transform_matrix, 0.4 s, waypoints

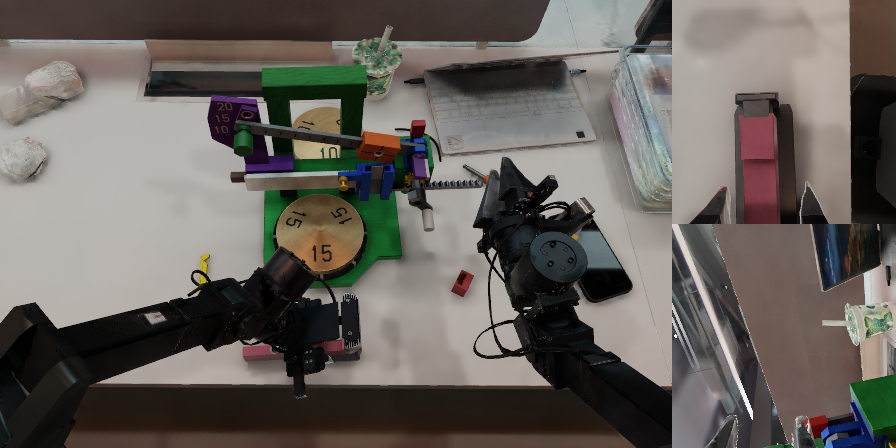R 461 -183 238, 99 16 -3, -7 26 -96, 27. L 257 31 32, 7 -50 -87, -99 -16 1, 32. Camera 17 -5 862, 48 4 -88, 11 -99 1
right matrix: 0.152 -0.068 0.986 0.461 -0.953 0.255 0.165 -0.183 -0.263 -0.965 -0.026 0.238; gripper: 0.027
left matrix: 0.144 -0.987 0.074 0.257 -0.853 -0.161 -0.496 0.031 0.501 0.008 -0.865 0.032; gripper: 0.032

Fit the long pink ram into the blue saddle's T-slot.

right matrix: 0.152 -0.067 0.986 0.461 -0.952 0.257 0.164 -0.183 -0.265 -0.964 -0.025 0.238; gripper: 0.026
left matrix: 0.143 -0.986 0.083 0.259 -0.856 -0.165 -0.490 0.029 0.497 -0.001 -0.868 0.027; gripper: 0.000
